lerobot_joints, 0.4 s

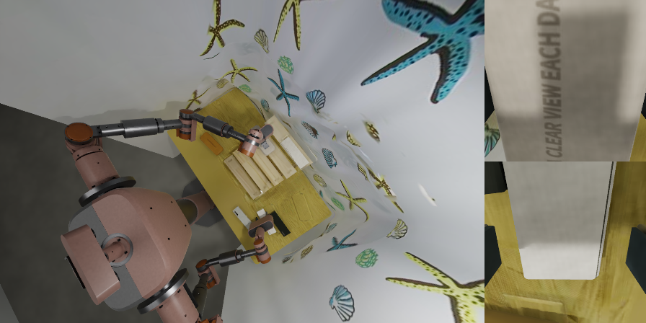R joints 97 -101 -80 -102 -2 94 81, 380 -274 49, 26 12 -96, -97 5 -25, 65. L joints -143 -100 146 -70 -28 102 28, 593 98 258, 21 1 -98, -97 -7 -21, 70. Camera 397 -25 1243, 5 8 -100, 84 -54 0
{"right_j1.pos": 97.4, "right_j2.pos": -100.5, "right_j3.pos": -79.6, "right_j4.pos": -101.7, "right_j5.pos": -2.2, "right_j6.pos": 93.8, "right_j7.pos": 81.1, "right_grip.pos": 84, "left_j1.pos": -142.7, "left_j2.pos": -99.8, "left_j3.pos": 146.2, "left_j4.pos": -70.4, "left_j5.pos": -28.1, "left_j6.pos": 101.8, "left_j7.pos": 28.2, "left_grip.pos": 89}

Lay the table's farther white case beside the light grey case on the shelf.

{"right_j1.pos": 97.3, "right_j2.pos": -96.1, "right_j3.pos": -83.9, "right_j4.pos": -98.9, "right_j5.pos": 1.7, "right_j6.pos": 91.8, "right_j7.pos": 86.1, "right_grip.pos": 75, "left_j1.pos": -142.7, "left_j2.pos": -99.8, "left_j3.pos": 146.2, "left_j4.pos": -70.4, "left_j5.pos": -28.1, "left_j6.pos": 101.6, "left_j7.pos": 28.2, "left_grip.pos": 100}
